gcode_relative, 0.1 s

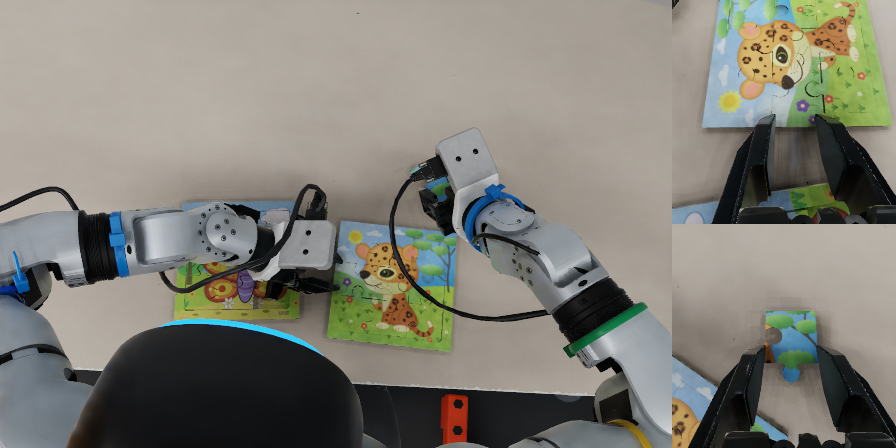R 339 -133 24, 58 37 -73, 54 -84 -1, 39. L 217 -18 14, 2 -74 -67, -100 -3 0, 29. Camera 64 -44 672, 31 4 -95, 14 -99 0

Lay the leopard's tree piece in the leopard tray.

T1 G91 G1 X0.0 Y0.0 Z0.0 A0.0 B0.0 C0.0 S35.0
T2 G91 G1 X0.0 Y-0.6 Z0.0 A0.0 B0.0 C0.0 S30.2
